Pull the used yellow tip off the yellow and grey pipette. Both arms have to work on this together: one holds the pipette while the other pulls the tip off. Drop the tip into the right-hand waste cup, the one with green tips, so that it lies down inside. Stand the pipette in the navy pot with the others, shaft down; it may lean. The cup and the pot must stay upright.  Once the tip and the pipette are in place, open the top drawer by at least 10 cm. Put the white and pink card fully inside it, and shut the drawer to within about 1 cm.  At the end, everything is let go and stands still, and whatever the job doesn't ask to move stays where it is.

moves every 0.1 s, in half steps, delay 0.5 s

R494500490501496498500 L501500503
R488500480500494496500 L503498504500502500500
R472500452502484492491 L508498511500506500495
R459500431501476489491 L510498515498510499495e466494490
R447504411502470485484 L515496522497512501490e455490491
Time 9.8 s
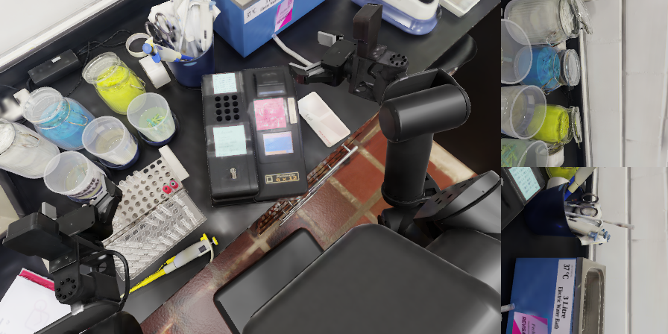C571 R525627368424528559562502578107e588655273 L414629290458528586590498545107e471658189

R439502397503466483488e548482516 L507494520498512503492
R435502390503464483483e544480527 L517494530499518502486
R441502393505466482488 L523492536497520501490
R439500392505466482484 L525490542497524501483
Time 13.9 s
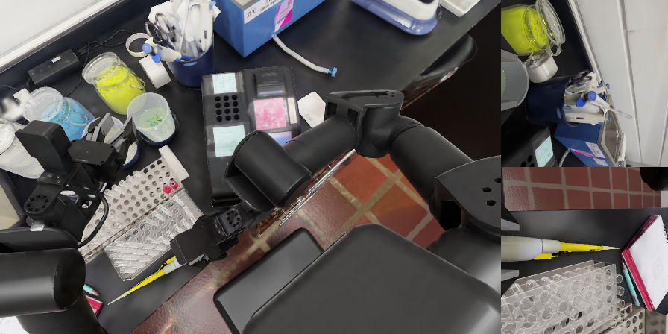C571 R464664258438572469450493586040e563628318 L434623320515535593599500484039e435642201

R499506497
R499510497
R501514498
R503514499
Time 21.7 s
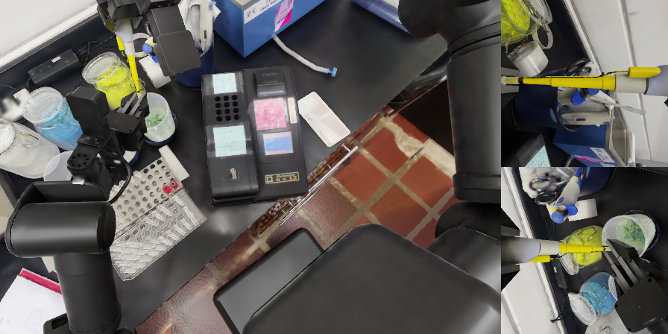C571 R445589349445578531423468444029e557558328 L440630339516535592598508480005e436641212

L501506498
L498514495
L495522493
L494528490
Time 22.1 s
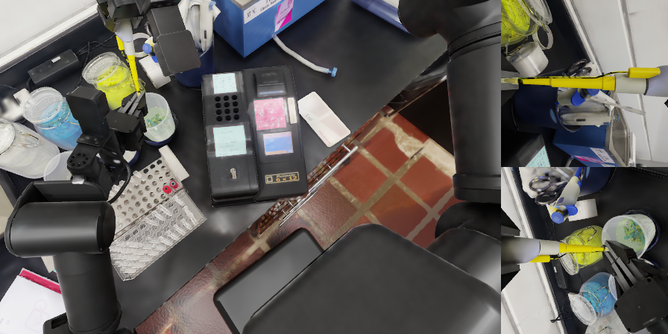C571 R445589349445578531423468444029e557558328 L439630339515535592598509481005e436641212

L496528491
L497524494
L497522494
L497514496
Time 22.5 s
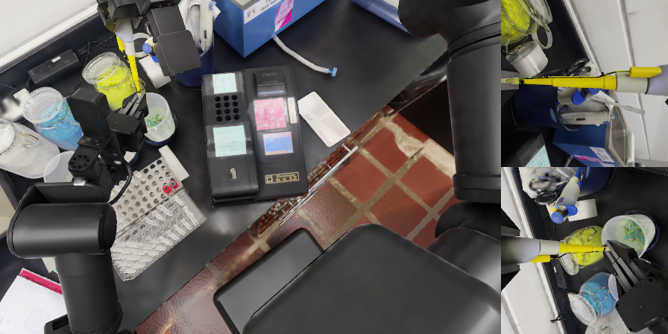C571 R445589349445578531423468444029e557558328 L439632338516534593598508480005e436641210

L499508497
hold
hold
R512500500504500500490 L498504499496500500496
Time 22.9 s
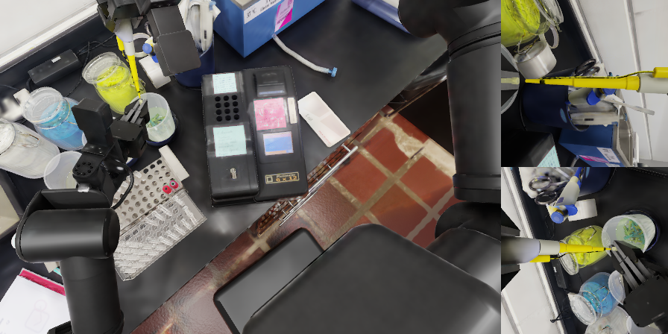C571 R445589349445578531423468444029e557558328 L439636337516534593598508481005e437642208

R524498498510500499490 L497506501493500501496
R554496494522502498490 L498508503484496500496
R577494490530504501490 L498514503475494500496
R586496493534504501490 L498510508469494498496
R585498500537504500490 L495514509462492499496
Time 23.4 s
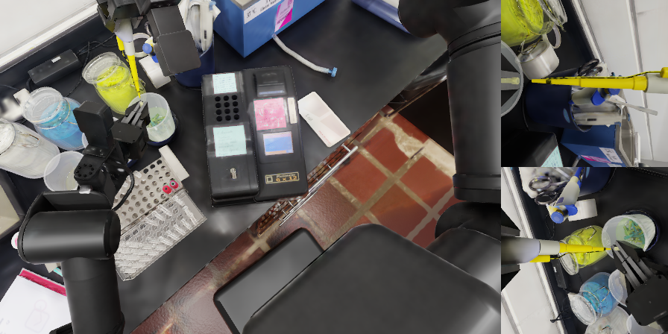C571 R446589349445577532423469444029e559558329 L439637336515536592598508481005e437642208

R570504523533504498490 L496512511461492501496
R552506546531504499490 L496512511462492499496
R535510556526506499490e532526504 L498504508478496499514
R523512552521504500490e520526505 L500496504494498499500
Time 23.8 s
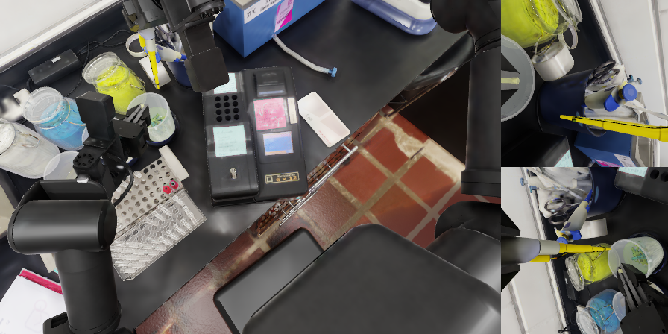C571 R462587349446567552421483441029e573559330 L438641336512555583599503484005e436637218

R514514536512502500490 L501502498497500501525e486488497
R512512523505502498490 L501500498500500500517e481486494
R506508510 L492500498499498502510
R503506504
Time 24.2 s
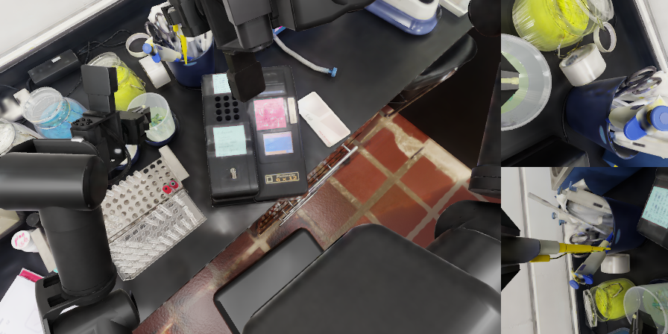C571 R471587358448553567419496441029e583561331 L437643338509571570599500488011e435630230

R502506501
R502506501
R502504501 L496498500
R502504501
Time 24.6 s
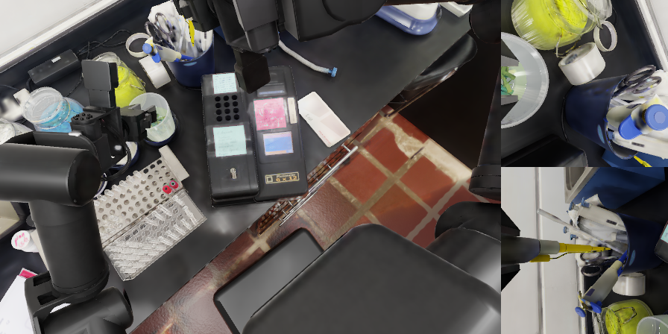C571 R473588362449550570419498442029e585563331 L437644338509571570599500488031e434629230

hold
hold
hold
hold
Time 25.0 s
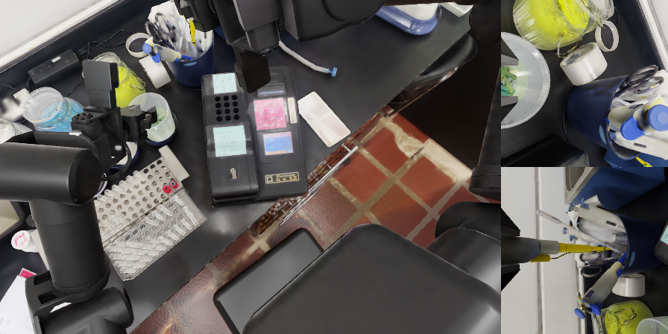C571 R473589362449550570419498442029e585563331 L437644338508571570599500488031e434628231

hold
R498512503 L499492493
R496522507 L498484487
R494540510 L496466475
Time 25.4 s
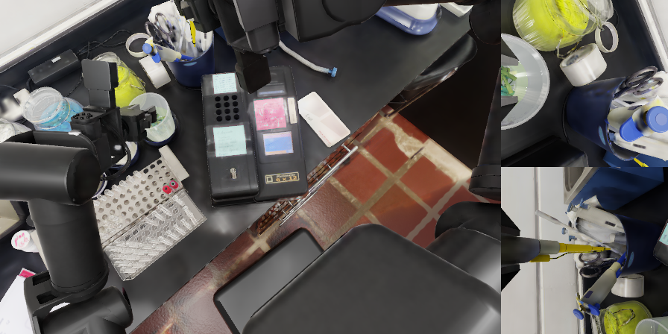C571 R473589362449550570419499442029e585564331 L437643338508571570599500488031e433628230

R493550512 L493452464
R493562512 L481446457506498501500
R490564510 L484450454510500499500
R487568511 L490460448514500499500
R487568511 L487464445517498498500
R489568512 L491468442520500497500e467504403
